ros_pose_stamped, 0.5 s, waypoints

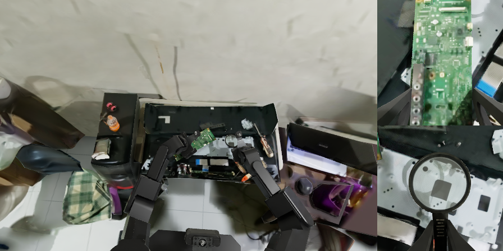R 547 -178 69, 49 19 -85, 37 -93 1, 16. L 552 59 74, 37 -37 -85, -80 -59 -8, 71. Camera 54 39 1254, 46 3 -89, 7 -100 1
right_pose: {position: {x: 0.5468, y: -0.1781, z: 0.0687}, orientation: {x: -0.944, y: -0.182, z: -0.270, w: 0.048}}
right_gripper: {position: 0.0157}
left_pose: {position: {x: 0.5516, y: 0.0590, z: 0.0740}, orientation: {x: 0.854, y: -0.444, z: 0.258, w: 0.085}}
left_gripper: {position: 0.0709}

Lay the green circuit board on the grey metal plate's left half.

right_pose: {position: {x: 0.5594, y: -0.2364, z: 0.0541}, orientation: {x: -0.962, y: -0.020, z: -0.272, w: -0.002}}
right_gripper: {position: 0.0000}
left_pose: {position: {x: 0.5654, y: 0.0034, z: 0.0692}, orientation: {x: 0.792, y: -0.547, z: 0.239, w: 0.127}}
left_gripper: {position: 0.0298}
